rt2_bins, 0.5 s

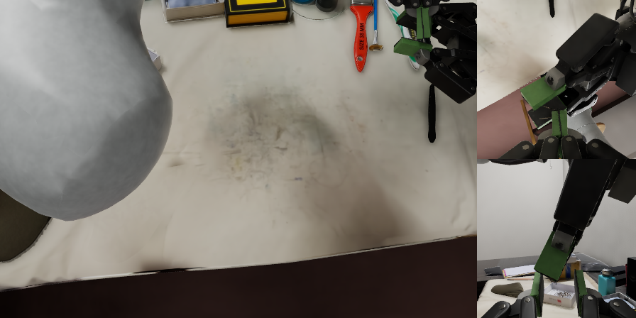R 423 -227 232, 16 95 28, 99 -17 0, 35. L 416 -237 258, -49 -26 -83, -16 -91 38, 0. Camera -10 -3 841, 39 -2 -92, 0 -100 2

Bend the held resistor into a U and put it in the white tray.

0 128 128 128 127 128 127 227 128 128 128 128 128 128 255
